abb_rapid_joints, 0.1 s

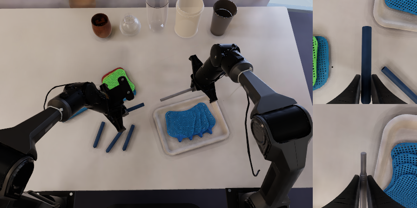R joints 18 115 -82 15 58 76, 381 -149 73, 4 21 -98, -92 -37 -12, 8. L joints -24 97 -55 -29 39 63, 293 95 76, 13 -36 -92, -92 -39 3, 13. Camera 2 -7 858, 38 -1 -93, -1 -100 0
T_ROB_R: MoveAbsJ [17.8,114.8,-82.4,14.6,58.0,75.5], vmax, fine, tool0;
T_ROB_R: g_MoveTo 7.6;
T_ROB_L: MoveAbsJ [-24.3,97.4,-55.3,-28.6,39.0,62.8], vmax, fine, tool0;
T_ROB_L: g_MoveTo 13.4;

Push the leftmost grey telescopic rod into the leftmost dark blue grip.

T_ROB_R: MoveAbsJ [18.0,114.4,-83.7,14.2,59.0,76.8], vmax, fine, tool0;
T_ROB_R: g_MoveTo 0.0;
T_ROB_L: MoveAbsJ [-24.8,97.4,-57.1,-28.5,40.1,62.9], vmax, fine, tool0;
T_ROB_L: g_MoveTo 0.0;
